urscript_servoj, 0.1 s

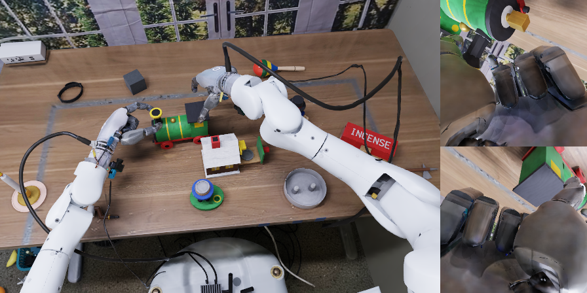R joints -22 -35 -49 -108 -43 -29 42, 605 -38 143, 1 17 -99, -100 0 -1, 91, tips -60 -117 225, -57 -227 226, -17 -148 123, 4 -150 118, 19 -160 112. L joints 52 30 17 -84 11 -16 1, 604 99 114, 24 -83 -51, 96 29 -3, 42, tips -72 134 225, -72 189 225, -34 144 125, -13 145 122, 3 153 113. Camera 44 12 879, 50 -9 -86, -17 -98 0
servoj([-0.3785, -0.6111, -0.8531, -1.8858, -0.7543, -0.5029, 0.7261]) # right
rq_move(10) # right
set_thumb([-0.060, -0.117, 0.225]) # right
set_index([-0.057, -0.227, 0.226]) # right
set_middle([-0.017, -0.148, 0.123]) # right
set_ring([0.004, -0.150, 0.118]) # right
set_little([0.019, -0.160, 0.112]) # right
servoj([0.9151, 0.5184, 0.2991, -1.4589, 0.1951, -0.2732, 0.0135]) # left
rq_move(140) # left
set_thumb([-0.072, 0.134, 0.225]) # left
set_index([-0.072, 0.189, 0.225]) # left
set_middle([-0.034, 0.144, 0.125]) # left
set_ring([-0.013, 0.145, 0.122]) # left
set_little([0.003, 0.153, 0.113]) # left

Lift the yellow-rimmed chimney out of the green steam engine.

servoj([-0.3960, -0.5952, -0.8695, -1.8357, -0.7517, -0.4787, 0.6784]) # right
rq_move(4) # right
set_thumb([-0.060, -0.118, 0.225]) # right
servoj([0.8969, 0.4995, 0.3197, -1.4296, 0.2099, -0.2768, 0.0266]) # left
rq_move(144) # left
set_index([-0.072, 0.188, 0.225]) # left
